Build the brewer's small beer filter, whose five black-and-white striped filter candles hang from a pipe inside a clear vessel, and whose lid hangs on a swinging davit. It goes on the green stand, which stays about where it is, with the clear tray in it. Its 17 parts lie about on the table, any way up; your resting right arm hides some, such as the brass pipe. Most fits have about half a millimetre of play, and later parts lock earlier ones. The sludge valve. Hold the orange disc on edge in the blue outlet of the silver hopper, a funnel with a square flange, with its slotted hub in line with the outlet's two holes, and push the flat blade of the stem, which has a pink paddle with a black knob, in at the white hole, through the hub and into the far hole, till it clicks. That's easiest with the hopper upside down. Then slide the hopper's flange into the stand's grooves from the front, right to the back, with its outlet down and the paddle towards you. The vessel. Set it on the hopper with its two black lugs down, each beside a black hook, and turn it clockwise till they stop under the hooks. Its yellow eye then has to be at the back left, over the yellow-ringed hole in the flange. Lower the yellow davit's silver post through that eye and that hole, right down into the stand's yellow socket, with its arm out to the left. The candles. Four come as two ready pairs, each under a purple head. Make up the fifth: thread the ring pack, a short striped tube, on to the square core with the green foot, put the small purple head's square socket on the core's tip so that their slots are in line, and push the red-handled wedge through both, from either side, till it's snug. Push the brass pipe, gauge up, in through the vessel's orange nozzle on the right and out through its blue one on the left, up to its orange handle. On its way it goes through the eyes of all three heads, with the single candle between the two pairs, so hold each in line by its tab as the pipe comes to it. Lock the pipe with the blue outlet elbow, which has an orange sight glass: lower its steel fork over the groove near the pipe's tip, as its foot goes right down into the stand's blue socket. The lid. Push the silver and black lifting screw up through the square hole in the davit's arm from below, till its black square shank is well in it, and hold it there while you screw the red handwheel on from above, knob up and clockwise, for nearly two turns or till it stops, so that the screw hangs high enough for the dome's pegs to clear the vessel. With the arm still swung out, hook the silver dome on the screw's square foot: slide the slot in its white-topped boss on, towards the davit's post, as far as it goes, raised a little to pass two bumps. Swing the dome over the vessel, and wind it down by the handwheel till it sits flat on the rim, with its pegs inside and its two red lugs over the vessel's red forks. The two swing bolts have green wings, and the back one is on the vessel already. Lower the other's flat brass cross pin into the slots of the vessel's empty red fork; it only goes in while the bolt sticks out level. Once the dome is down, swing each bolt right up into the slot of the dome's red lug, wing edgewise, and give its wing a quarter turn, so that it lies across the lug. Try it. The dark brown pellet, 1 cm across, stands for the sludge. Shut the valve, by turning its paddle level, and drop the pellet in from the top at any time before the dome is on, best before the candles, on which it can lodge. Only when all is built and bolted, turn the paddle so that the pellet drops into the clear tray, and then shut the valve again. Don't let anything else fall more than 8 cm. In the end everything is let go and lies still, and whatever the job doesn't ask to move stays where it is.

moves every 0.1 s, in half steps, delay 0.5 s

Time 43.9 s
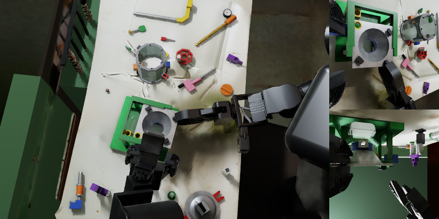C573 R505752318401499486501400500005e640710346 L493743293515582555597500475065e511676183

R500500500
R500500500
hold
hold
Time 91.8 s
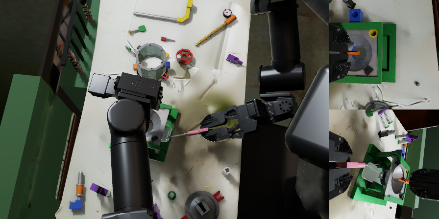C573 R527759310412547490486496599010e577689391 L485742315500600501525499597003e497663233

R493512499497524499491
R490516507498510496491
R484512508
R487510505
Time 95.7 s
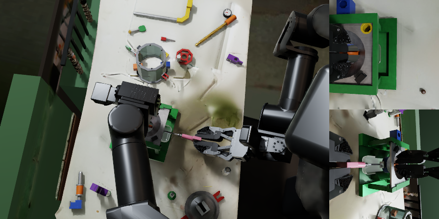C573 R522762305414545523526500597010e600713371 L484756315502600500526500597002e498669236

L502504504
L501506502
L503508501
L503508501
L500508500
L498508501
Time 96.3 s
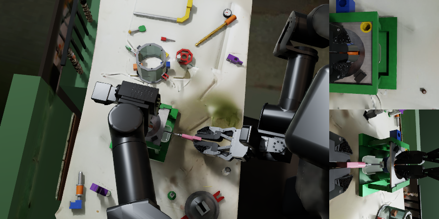C573 R522762305414545523526500597010e600713371 L484756315503600499526500597002e499669237

L500508500
L500508500
L500508500
L500506500
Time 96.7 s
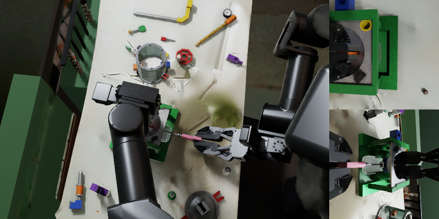C573 R522762305414545523526500597010e600713371 L485758316503600499526500597002e499670237

hold
hold
hold
hold
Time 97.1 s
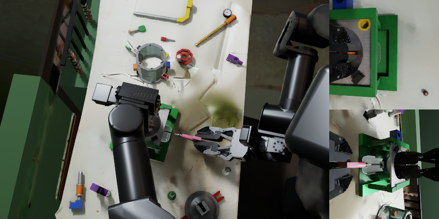C573 R522762305414545523526500597010e600713371 L485759316503600499526500597002e499670238

R495502503501502502491
R488504504
R485504505
R491502505
R493500504
R492500502
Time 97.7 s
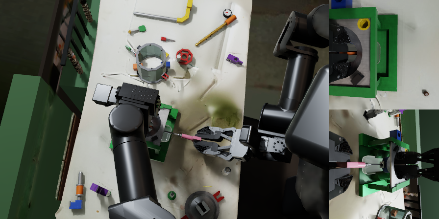C573 R522762305414545523526500597010e600713371 L485760316503600499526500597002e499671238

R493500504
hold
hold
hold
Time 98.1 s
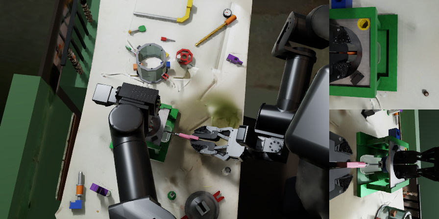C573 R519763306414545523526500596010e599713370 L485760316503600499526500597002e499671238

R498500501
R496502502
R495502503
R493500504
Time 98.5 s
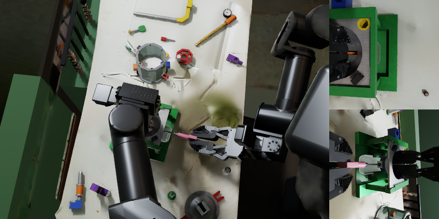C573 R518763306414545524526500596010e599713370 L485760316503600499526500597002e499671238

R492498502
R492500502
R492500502
R492500502
R494498501
R494500501
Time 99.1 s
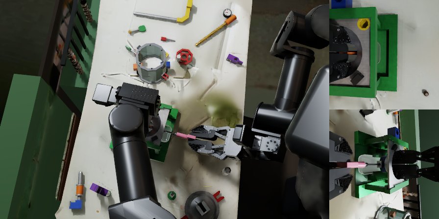C573 R517763306414545524526500596010e598713370 L485760316503600499526500597002e499671238

R492500502
R492498502
R492498502
R494500501
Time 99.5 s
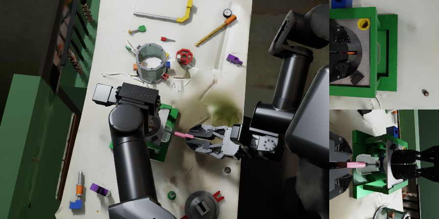C573 R516763307414545524526500596010e598713370 L485760316503600499526500597002e499671238

R494500501
R492500502
R487498502
R486498503e503502496
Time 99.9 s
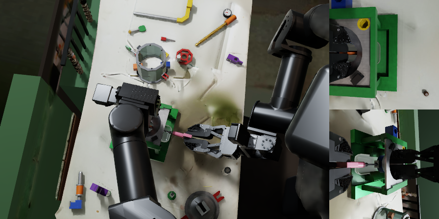C573 R514763307414545524526500596010e597713371 L485760316503600499526500597002e499671238

R490498503e507502496
R500500500
R500500500
hold
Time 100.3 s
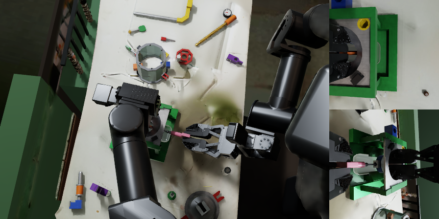C573 R513763308414545524526500596010e596713371 L485760316503600499526500597002e499671238

hold
hold
R504500498
R506500499
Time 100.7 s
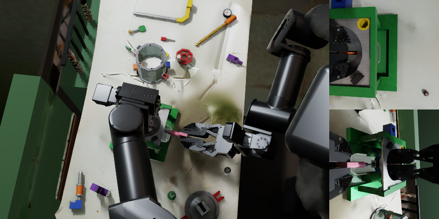C573 R511763308414545524526500596010e597713370 L485760316503600499526500597002e499671238

R506500499
R504500498
hold
hold
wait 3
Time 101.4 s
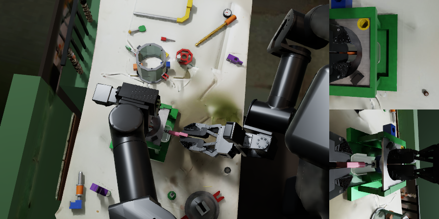C573 R512763308414544524526500596010e597713370 L485760316503600499526500597002e499671238

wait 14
L498498501
hold
L496498500
L496496500
L496496502
L496498502
hold
hold
hold
hold
R498498501
R498496501
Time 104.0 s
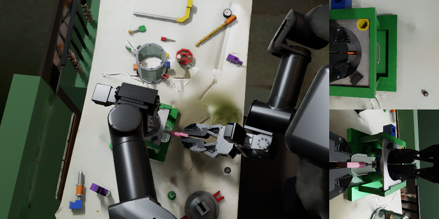C573 R512763308414544523526500596010e597713370 L484760316503600499526500597002e499670238

R494496501
R490496503
R487496505
R487498505
R488498504
R488498504
R488498504
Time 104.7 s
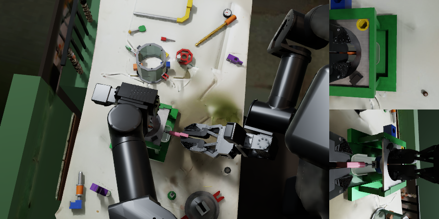C573 R512763308414545524526500596010e597713370 L484760316503600499526500597002e499670238

R487498505
R487498505
R487498505
R488498504
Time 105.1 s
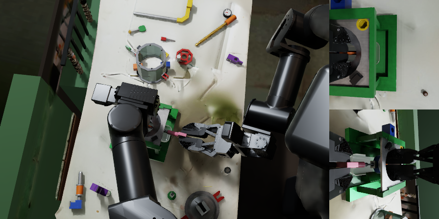C573 R510763308414545523526500596010e597713371 L484760316503600499526500597002e499670238

R488498504
R486498503
R484498504
R500500500
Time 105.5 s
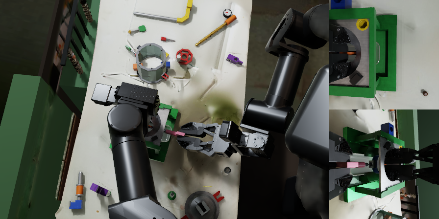C573 R509763309414545523526500596010e596713371 L484760316503600499526500597002e499670238

R500500500
hold
hold
hold
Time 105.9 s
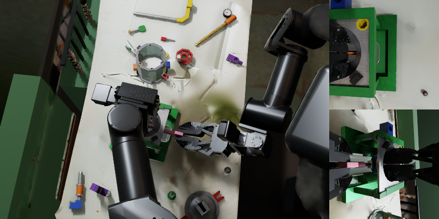C573 R508763309414545523526500596010e595713371 L484760316503600499526500597003e499670238

L500500500498500501514
L500500500498500501506
hold
L504502500
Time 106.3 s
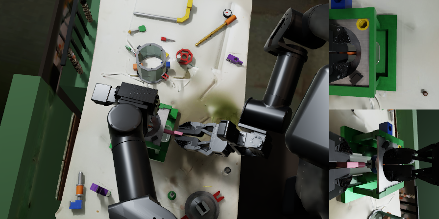C573 R508763309414545524526500596010e595713371 L484759316503600499526500597003e499670238

L504502500
L504502500
L504502500
L504502498
L504502498
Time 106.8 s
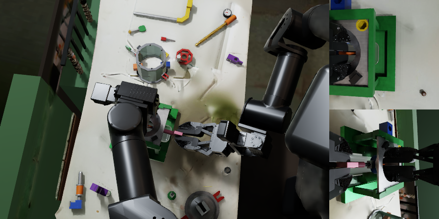C573 R508763309414544524526500596010e595713371 L484759316502600499526501597007e499670239

L504502500
L504502500
L504502498
L504502498
L504502500
L504502500
L504502498
L504502498
L504502500
L504502500
L504502498
L504502498
L504502500
L504502500
L504502498
L504502498
L504502500
L504502500
L504502498
L504502498
L504502500
L504502500
L504496498
L504490498
L504482498
L504476498
L502454499
L502436499
L500428500e491480482
L502430499e492482484
L502460499
L502488499
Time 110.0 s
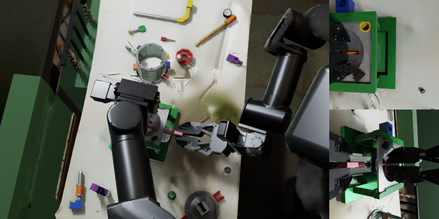C573 R508763309414544524526500596010e595713371 L484756316502600499526501597006e499669238

L503502496
L503502496
L503502496
L504502495
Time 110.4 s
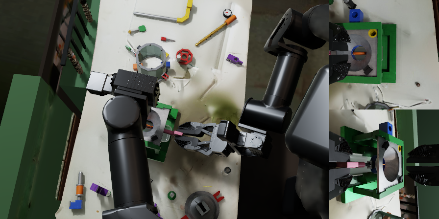C573 R508763309414544524526500596010e595713371 L484741316502600499526501597006e497664235

L504502495
L503502496
L503502496
L503502496
L503502496
L503502496
L504502498
L502502499
hold
R496500500
R492500502
R493500504
R496500502
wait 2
R497498504
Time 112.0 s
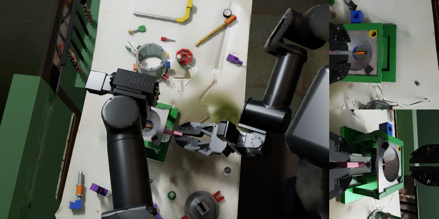C573 R507763309414544523526500596010e595713370 L484740316503600499526501597006e497664235

R494496505
R492498506
R491498505
R491500505
R491500505
R491500505
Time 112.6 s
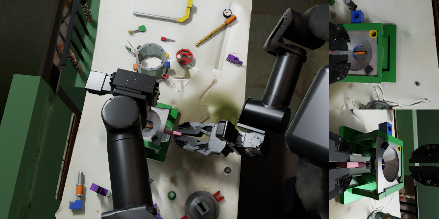C573 R507763309414545523526500596010e595713371 L484740316503600499526501597006e497664235

R490498503
R488498504
R487498505
R487498505
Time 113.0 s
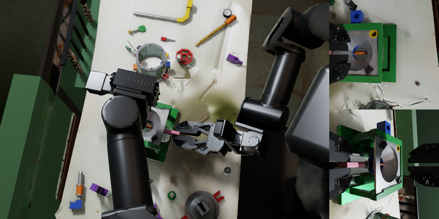C573 R505763310414544523526500597010e594712371 L484740316503600499526501597006e497664235

R488498504
R492498502
R496498502
R496498502
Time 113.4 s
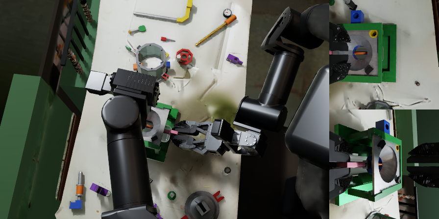C573 R504763310414545523526500596010e593712371 L484740316503600499526501597006e497664235

R496498502
R496498502
R496498502
R496498502
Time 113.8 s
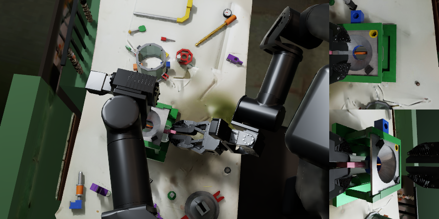C573 R502763310414545523526500596010e593712371 L484740316503600499526501597006e497664235

R500500500
hold
R503500501
R504498500
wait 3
R503500501500500500514
R503500501500500500512
R502500499500500500509
R503502501
R503504501
R504504500
R504504500
R504504500
R504504500
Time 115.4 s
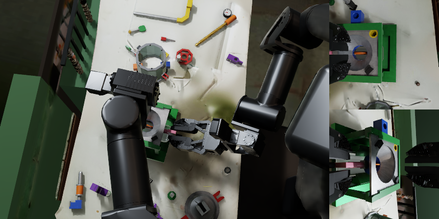C573 R502763310413544524526500596020e593712371 L484740316503600499526501597006e497664235

R504504500
R504504500
R504504500
R504504500
R502504499
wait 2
R510510497
R520514494
R521516494
R512510496
R508508498
R510508497
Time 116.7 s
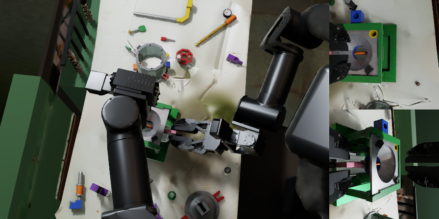C573 R503763310413544524526500596020e593712371 L484740316503600499526501597006e497664235

R513510495
R512510496
R512510496
R508506498
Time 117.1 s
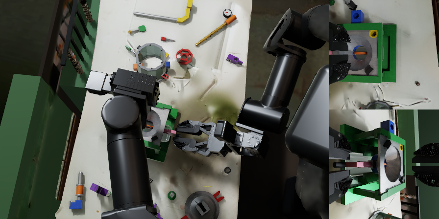C573 R506765310414544523526500596020e595713370 L484740316503600499526501597006e497664235

R504504498
hold
hold
hold
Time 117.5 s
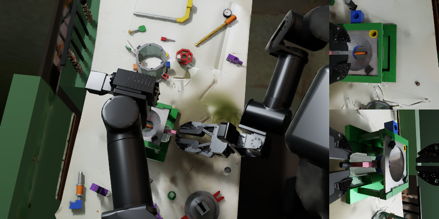C573 R508767309413544524526500596020e596713369 L484740316503600499526501597006e497664235

hold
R500500500500500500495
R500500500500500500495
R500500500500500500494
R500500500500500500494
R500500500500500500494
R500500500500500500495
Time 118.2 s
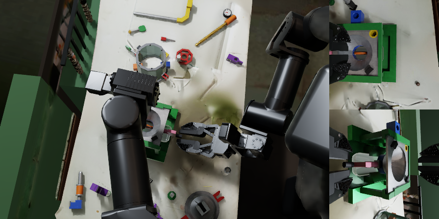C573 R509768309414544524526500596020e597714369 L484740316503600499526501597006e497664235

R500500500500500500495
R500500500500500500495
R500500500500500500495
R500500500500500500507
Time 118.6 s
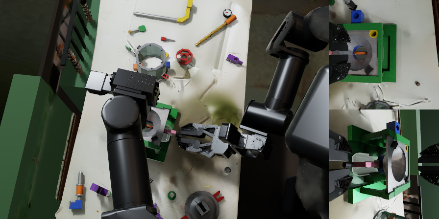C573 R509768309414544524526500596013e597714369 L484740316503600499526501597006e497664235

hold
hold
hold
hold
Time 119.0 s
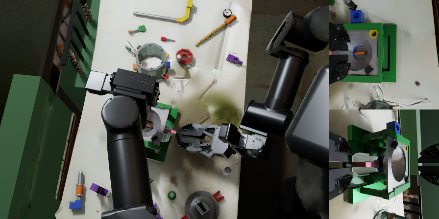C573 R509768309414544524526500596010e597714369 L484740316503600499526501597006e497664235

R497498495
R496498488
R495496487
R495496489
R494494492
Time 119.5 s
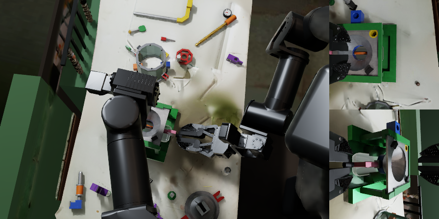C573 R509768309414544524526500596011e596714369 L484740316503600499526501597006e497664235

R494490492
R495488494
R496486493
R495486496
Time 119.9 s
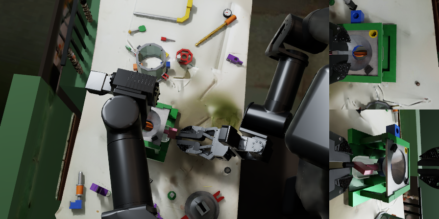C573 R509767307414544524526500596011e596714368 L484740316503600499526501597006e497664235

R495484496
R495488498
R496494500
R496496500
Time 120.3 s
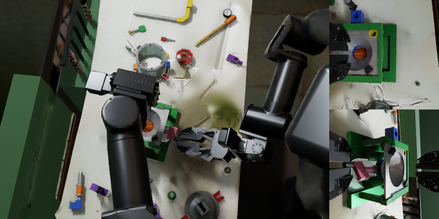C573 R509766305414544524526500596011e595715367 L484740316503600499526501597006e497664235

R496496500
R496496500
R496496500
R496496500
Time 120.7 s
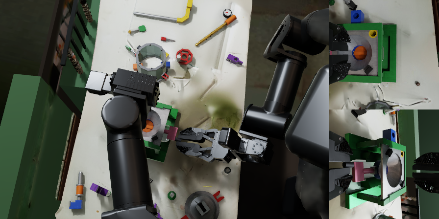C573 R508764305414545524526500596011e595715367 L484740316503600499526501597006e497664235

R497496499
hold
hold
hold
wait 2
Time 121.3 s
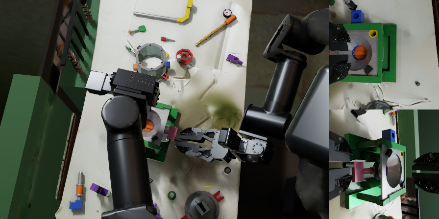C573 R508764305414545524526500596011e595715367 L484740316503600499526501597006e497664235

hold
hold
hold
hold
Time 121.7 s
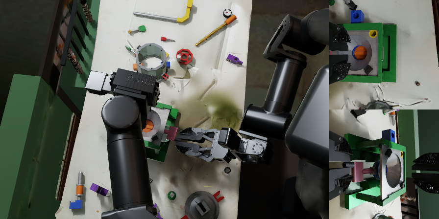C573 R508764305414545524526500596011e595715367 L484740316503600499526501597006e497664235

R500500500500500500514
R500500500500500500512
R500500500500500500509
hold
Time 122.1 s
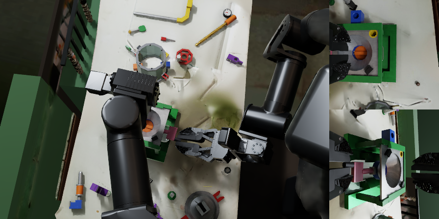C573 R508764305414544524526500596011e595715367 L484740316503600499526501597006e497664235

hold
hold
hold
hold
